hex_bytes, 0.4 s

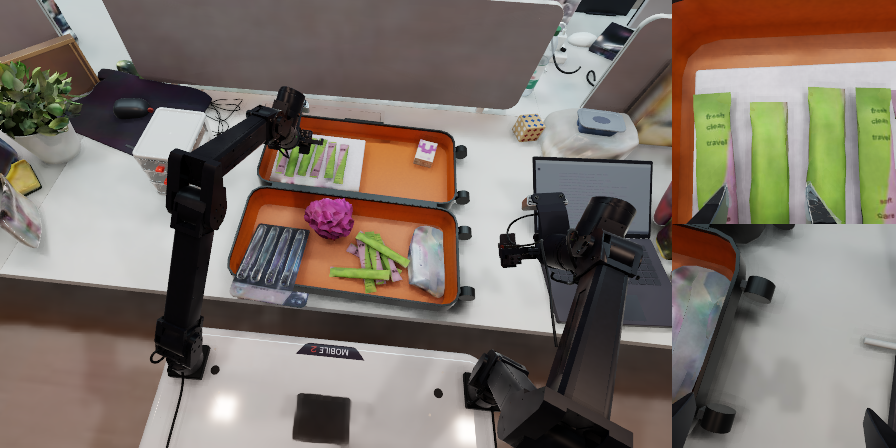R 387 655 354, -4 83 56, 100 0 7, 88. L -98 764 722, 9 82 56, 99 1 -17, 34. Camera 842, 2 85 52, 100 -2 0

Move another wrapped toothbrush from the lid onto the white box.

8008008008008008000006D2A265F35CE711CB19D4
